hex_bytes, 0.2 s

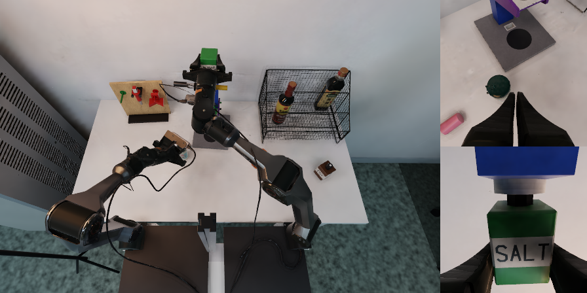R -24 523 568, 5 2 100, -100 3 5, 50. L -141 824 404, 39 77 51, 80 0 -61, 0. Camera 965, 2 89 46, 100 -2 0

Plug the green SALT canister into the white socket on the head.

83A805800800800800A4D800800800800800800FFF
